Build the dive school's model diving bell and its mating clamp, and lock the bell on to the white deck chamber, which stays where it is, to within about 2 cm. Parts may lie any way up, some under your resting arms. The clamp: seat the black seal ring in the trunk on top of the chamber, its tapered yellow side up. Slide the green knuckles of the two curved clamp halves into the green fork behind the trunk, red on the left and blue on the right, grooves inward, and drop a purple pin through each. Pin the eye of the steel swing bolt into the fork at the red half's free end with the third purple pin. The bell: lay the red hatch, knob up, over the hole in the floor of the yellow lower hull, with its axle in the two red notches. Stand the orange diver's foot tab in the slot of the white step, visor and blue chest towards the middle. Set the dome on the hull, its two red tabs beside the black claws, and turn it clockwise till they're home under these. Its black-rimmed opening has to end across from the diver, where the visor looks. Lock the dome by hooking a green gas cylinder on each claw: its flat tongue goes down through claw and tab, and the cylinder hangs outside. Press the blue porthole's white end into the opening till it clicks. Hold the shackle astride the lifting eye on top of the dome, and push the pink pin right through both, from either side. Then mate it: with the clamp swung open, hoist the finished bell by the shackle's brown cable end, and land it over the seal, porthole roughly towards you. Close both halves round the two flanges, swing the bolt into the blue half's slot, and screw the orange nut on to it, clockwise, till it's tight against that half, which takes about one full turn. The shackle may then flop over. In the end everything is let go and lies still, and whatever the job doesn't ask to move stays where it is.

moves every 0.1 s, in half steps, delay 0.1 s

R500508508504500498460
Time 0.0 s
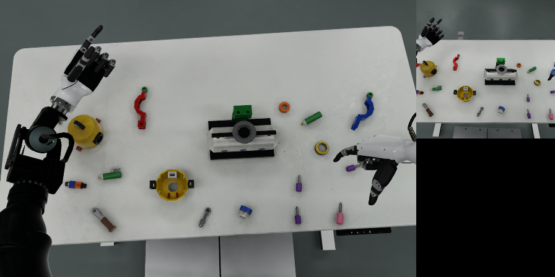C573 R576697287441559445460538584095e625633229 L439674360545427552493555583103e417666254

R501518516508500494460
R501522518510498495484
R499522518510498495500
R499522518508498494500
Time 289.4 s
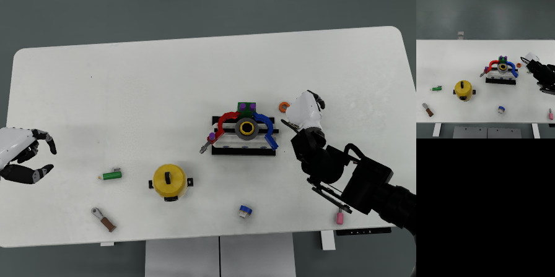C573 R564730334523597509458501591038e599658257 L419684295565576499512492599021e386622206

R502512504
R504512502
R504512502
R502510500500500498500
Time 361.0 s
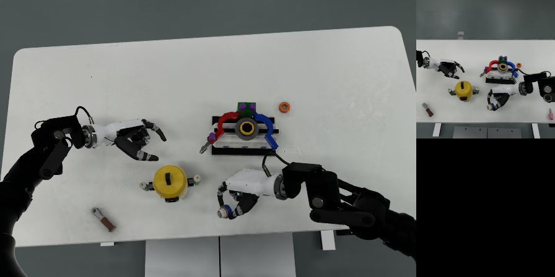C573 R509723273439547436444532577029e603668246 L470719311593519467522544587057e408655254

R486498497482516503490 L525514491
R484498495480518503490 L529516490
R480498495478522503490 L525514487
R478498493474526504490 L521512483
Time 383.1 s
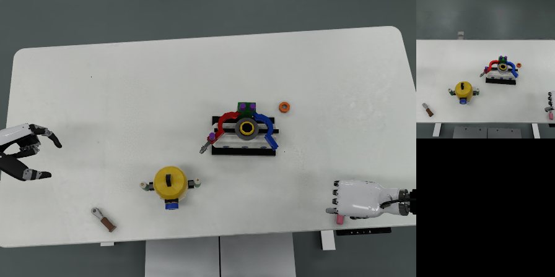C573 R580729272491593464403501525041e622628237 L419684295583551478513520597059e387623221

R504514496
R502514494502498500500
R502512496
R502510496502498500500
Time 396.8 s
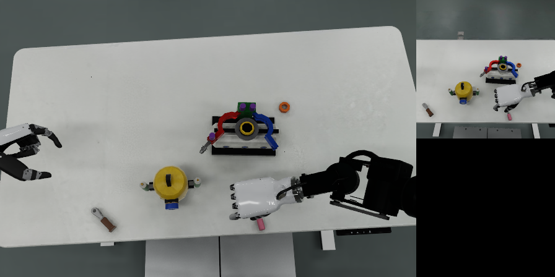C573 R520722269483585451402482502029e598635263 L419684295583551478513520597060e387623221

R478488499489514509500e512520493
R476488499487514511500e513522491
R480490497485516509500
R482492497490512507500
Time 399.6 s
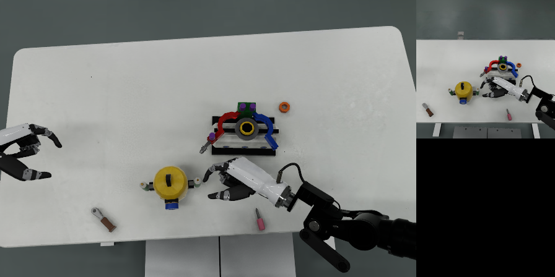C573 R498708285405509471470493595030e605663249 L419684295583551478513520597060e387623221

R507506510467524512500
R510504507469524510500
R511502509471522510500
R516504507471520510500
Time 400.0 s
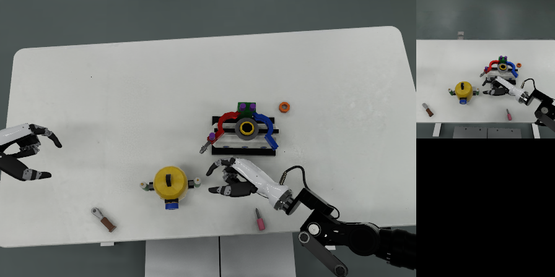C573 R500709288401497487487512598030e606668244 L419684295583551478513520597060e387623221

R516504505475518509500e508518470
R514504503482514507500e508518470
R512508497480512507500
R512506499480512505500
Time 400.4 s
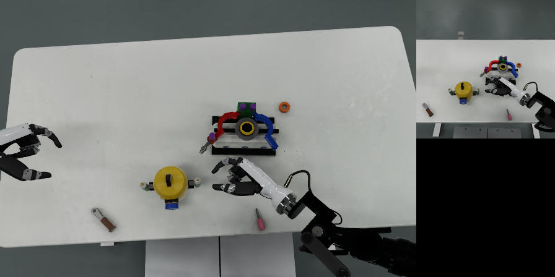C573 R503709290401489501498530596030e607671239 L419684295583551478513520597060e387623221

R512502503484512505500
R510500503488512505500
R510502503488510503500
R508502502488508503500
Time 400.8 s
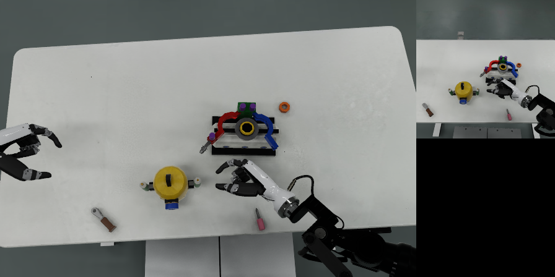C573 R505710290401487510504540592030e608672237 L419684295583551478513520597060e387623221

R508500504490508503500e501514476
R508500502490508503500e502518474
R504508492488506505500
R504504496490506505500
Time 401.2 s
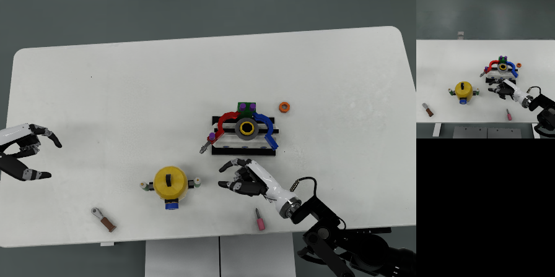C573 R506710291402486516508545589030e608674234 L419684295583551478513520597060e387623221

R506500500490508503500
R506500502490508503500
R506500502490506503500
R508500502490508503500
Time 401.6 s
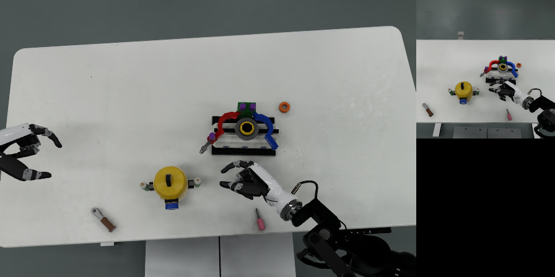C573 R507710291404484522511553584030e608675232 L419684295583551478513520597060e387623221

R508500502490508503500e497514478
R508502500490508503500e495516476
R502506494492504504500
hold
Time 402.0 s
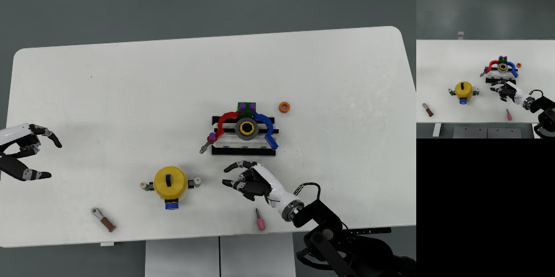C573 R509711292405484528514558580030e608676230 L419684295583551478513520597060e387623221

hold
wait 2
R506500500486510505500
R514500501473518510500
R514502493469520512500
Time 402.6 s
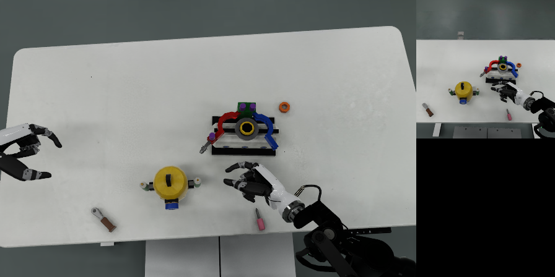C573 R510710292408483536517566573030e608677228 L419684295583551478513520597060e387623221

R517504489469520512500
R515502483467518512500e494518464
R513502481467518514500e492520461
R510506473467518516500
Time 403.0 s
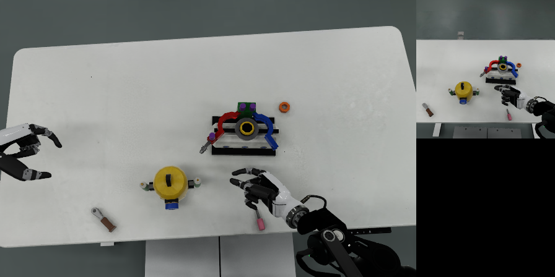C573 R514711290416485552519582553030e608679223 L419684295583551478513520597060e387623221

R512504473467518514500
R514502475467518514500
R512500475469518514500
R512502473469518514500
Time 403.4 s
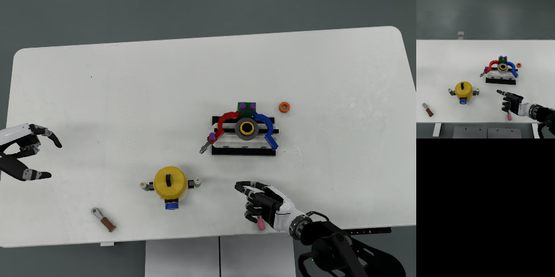C573 R517710287424490564516592534030e606682217 L419684295583551478513520597060e387623221

R504510462467516522500
R499506476481508515500
R501504490494502504500
hold
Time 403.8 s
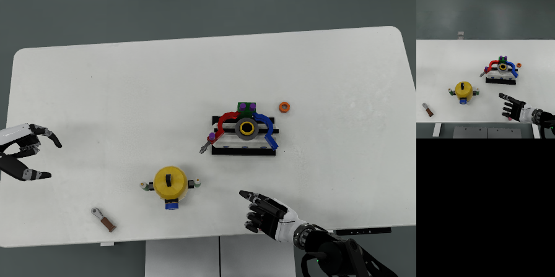C573 R518711283431493572509598518030e600687206 L419684295583551478513520597060e387623221

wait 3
R497504490492500508500
R493508480483502515500
R492514473481502517500
R493510482487500509500e516490503
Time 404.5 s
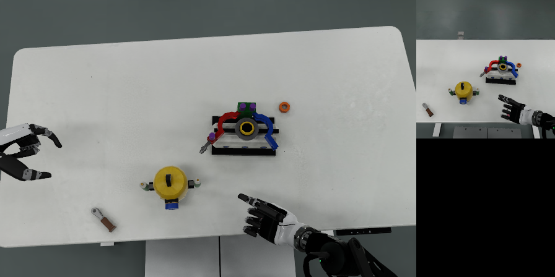C573 R517712280431494573502599510030e601687204 L419684295583551478513520597060e387623221

R493510482485502511500e522486507
R499508486485504513500
R495510480483502515500
R493510476479504519500
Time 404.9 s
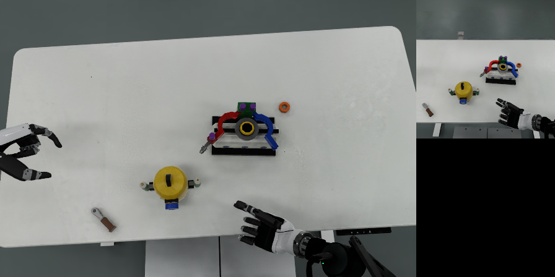C573 R516714276433496574492600499030e603685203 L419684295583551478513520597060e387623221

R492510473477506521500e511490489
R493510478481504517500e518486501
R503508486483506515500
R501506482477508521500
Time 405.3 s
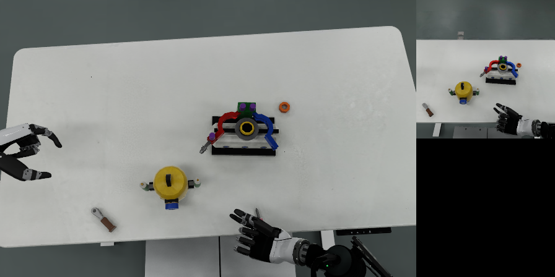C573 R514715271437498577476596483030e604684200 L419684295583551478513520597060e387623221

R499508476470510524500e505492480
R499506480470512524500e509488485
R509508487475514521500
R509508489473516522500
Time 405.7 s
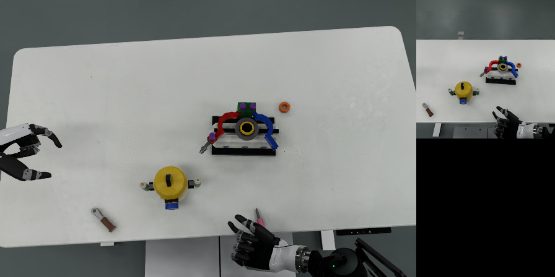C573 R514715267442503582460586469030e604683197 L419684295583551478513520597060e387623221

R509510487471518522500
R509508489471518522500e513486489
R513510491471518522500e520482497
R524516497475518517500
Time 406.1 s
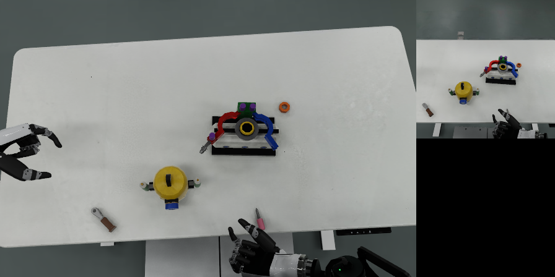C573 R515716265452511587441569458030e604682192 L419684295583551478513520597060e387623221

R520516495473518516500
R518514493471520518500e509488487
R518516493471520518500e514484493
R526522494471520514500
